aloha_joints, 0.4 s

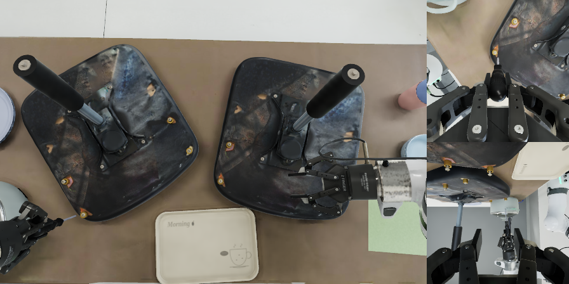R joints -7 -9 5 -134 68 100 56, 449 -181 238, -7 91 -42, -100 -7 1, 45. L joints 51 -60 -40 -138 -37 89 -37, 354 368 266, 7 -2 -100, 91 -40 7, 26. Camera 450 15 874, 15 -1 -99, 1 -100 1
[0.897, -1.042, -0.697, -2.405, -0.639, 1.554, -0.653, 0.30, -0.114, -0.156, 0.084, -2.342, 1.178, 1.741, 0.978, 0.52]

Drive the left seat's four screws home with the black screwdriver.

[0.796, -0.871, -0.602, -2.326, -0.529, 1.595, -1.077, 0.00, -0.114, -0.156, 0.084, -2.342, 1.178, 1.741, 0.978, 0.52]
